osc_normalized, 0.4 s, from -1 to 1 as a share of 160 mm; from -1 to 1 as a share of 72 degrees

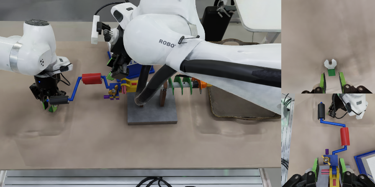R 419 71 264, -2 48 -87, 100 3 -1, 44. L 415 330 28, -35 11 -93, -31 -95 0, 29. Camera -13 -7 858, 51 -2 -86, -1 -100 2

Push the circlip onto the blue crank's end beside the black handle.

[0.000, 0.000, 0.000, 0.000, 0.000, 0.000, -0.03, -0.014, 0.005, -0.043, 0.000, 0.000, 0.000, 0.31]
